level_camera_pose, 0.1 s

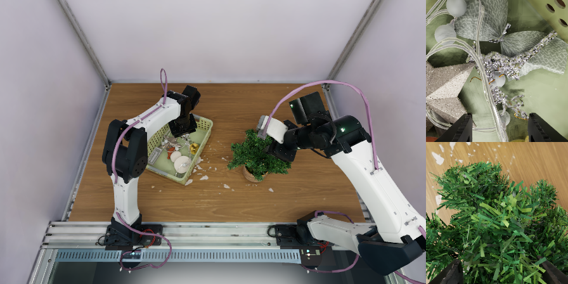R 174 590 338, -41 84 34, 39 -18 90, 47. L -126 784 507, -8 98 17, 93 1 36, 36. Camera 849, 0 86 51, 100 0 0
R543648335459584534539482590047 L469696377492598517593501536036

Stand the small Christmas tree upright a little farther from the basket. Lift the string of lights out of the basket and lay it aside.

R543648335459584534539482590046 L469696377492598517593501536035
